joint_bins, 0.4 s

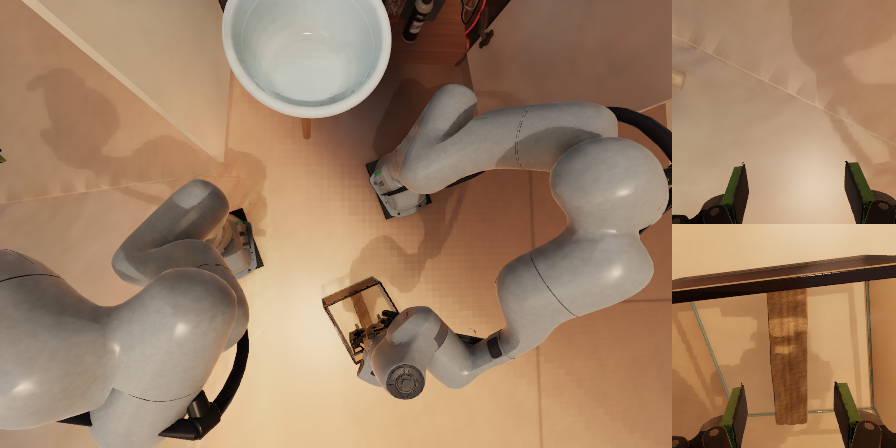R joints 44 -34 103 -135 47 132 -66, -412 -31 106, 0 -1 -100, -1 100 -1, 65. L joints 26 -49 21 -152 20 121 19, 245 603 356, 21 21 -95, 30 -94 -15, 72. Camera -109 41 962, 1 -10 -100, -35 -93 9

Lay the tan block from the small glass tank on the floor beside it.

114 125 145 129 136 136 123 190 133 145 142 141 134 127 138 183
